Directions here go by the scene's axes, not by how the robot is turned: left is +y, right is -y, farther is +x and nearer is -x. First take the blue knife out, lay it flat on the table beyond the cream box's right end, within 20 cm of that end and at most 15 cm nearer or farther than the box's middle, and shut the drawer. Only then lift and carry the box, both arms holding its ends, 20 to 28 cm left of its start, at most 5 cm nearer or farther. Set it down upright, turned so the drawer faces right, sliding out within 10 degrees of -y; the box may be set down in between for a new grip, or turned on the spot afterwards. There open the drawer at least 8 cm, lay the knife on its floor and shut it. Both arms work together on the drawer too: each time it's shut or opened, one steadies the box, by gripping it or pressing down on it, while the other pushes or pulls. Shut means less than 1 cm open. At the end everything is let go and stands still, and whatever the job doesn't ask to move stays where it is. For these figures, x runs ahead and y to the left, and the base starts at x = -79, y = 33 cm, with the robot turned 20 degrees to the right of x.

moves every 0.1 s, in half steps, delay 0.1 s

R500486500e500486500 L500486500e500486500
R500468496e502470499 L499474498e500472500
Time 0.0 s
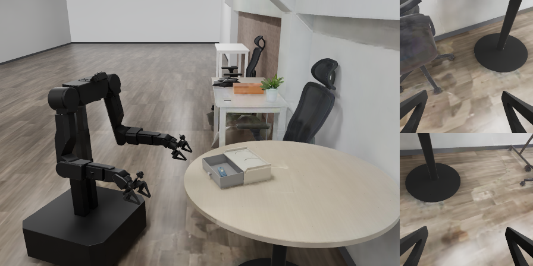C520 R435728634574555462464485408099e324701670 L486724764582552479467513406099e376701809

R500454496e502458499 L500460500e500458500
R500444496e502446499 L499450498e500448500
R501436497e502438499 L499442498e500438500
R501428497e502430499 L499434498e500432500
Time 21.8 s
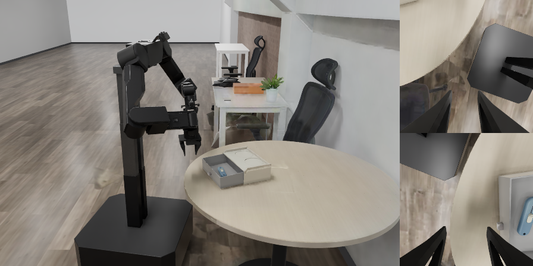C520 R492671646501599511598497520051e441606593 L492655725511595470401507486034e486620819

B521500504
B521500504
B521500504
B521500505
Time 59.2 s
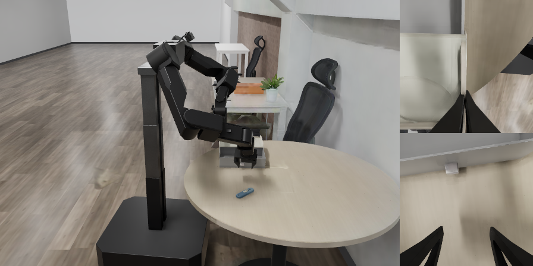C520 R559686639508594534597500477059e494609596 L530680714500600500400500505002e551599782

R483484440487528506500e457500481
R485484443489528505500e462500484
R487484445489530507500
R485484439487528510500
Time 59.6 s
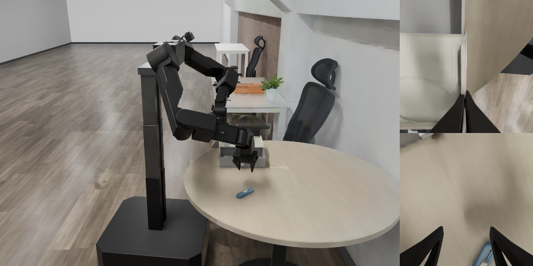C520 R557682624510598520590500456059e487607592 L530680714501600500400501505002e551599782

R487482439489528509500
R484486437487528510500
R484490437487530512500
R484492437490530513500
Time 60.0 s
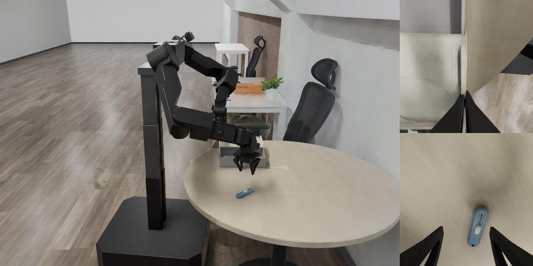C520 R557678610506600506579499438059e485604589 L530680714501600500400501505002e551599782

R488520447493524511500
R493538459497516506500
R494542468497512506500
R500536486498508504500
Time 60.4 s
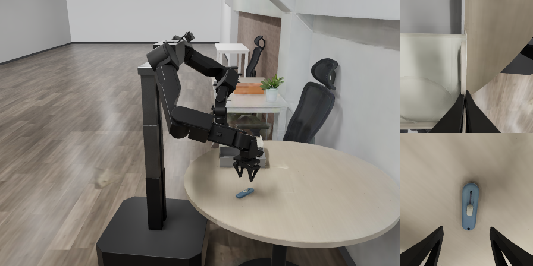C520 R554681599500600500569500427059e484604588 L530680714501600500400501505002e551599782

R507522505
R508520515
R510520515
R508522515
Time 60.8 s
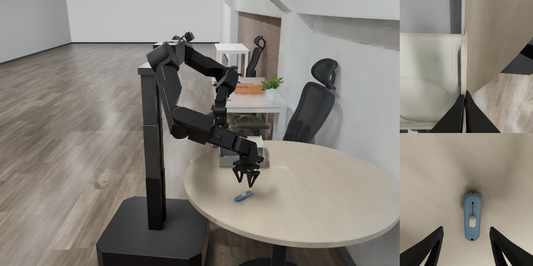C520 R553686596499600498567499425059e485604589 L530680714500600500400500505002e551599782

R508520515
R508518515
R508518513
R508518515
